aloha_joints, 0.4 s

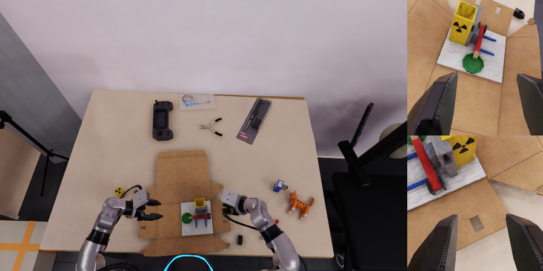R joints -68 -69 53 0 44 37 51, 319 -112 89, 20 58 -79, 96 -29 3, 38. L joints -45 75 -20 2 -54 38 -71, 271 136 146, 10 -86 -51, -91 -28 30, 48. Camera 67 -23 1098, 48 1 -87, 5 -100 2
[-0.783, 1.303, -0.350, 0.033, -0.947, 0.666, -1.237, 0.59, -1.195, -1.206, 0.933, -0.003, 0.775, 0.648, 0.889, 0.47]

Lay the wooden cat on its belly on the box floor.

[-0.783, 1.303, -0.350, 0.033, -0.947, 0.666, -1.237, 0.61, -0.965, -1.420, 0.772, -0.146, 1.047, 0.700, 0.567, 0.46]
